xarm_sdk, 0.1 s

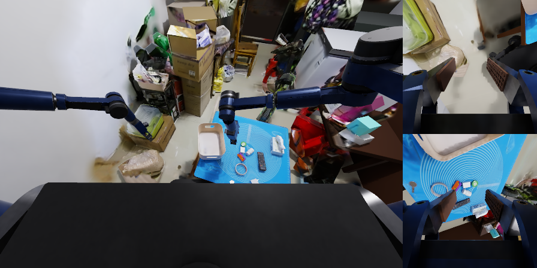R 435 -217 274, 25 -36 -90, 90 -25 35, 51. L 448 338 244, 3 -9 -100, -61 -79 5, 54. Base. Camera 22 1 947, 54 0 -84, 0 -100 1
right.set_servo_cartesian([435.0, -217.1, 273.8, 158.9, 15.4, 68.7])
right.set_gripper_position(570)
left.set_servo_cartesian([448.0, 337.9, 244.1, 177.1, -4.4, -37.6])
left.set_gripper_position(608)
base.move(0.0, 0.0, 0.0)

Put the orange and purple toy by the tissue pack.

right.set_servo_cartesian([425.2, -225.5, 229.9, 164.6, 11.6, 63.8])
right.set_gripper_position(587)
left.set_servo_cartesian([448.0, 338.1, 244.2, 177.1, -4.4, -37.5])
left.set_gripper_position(626)
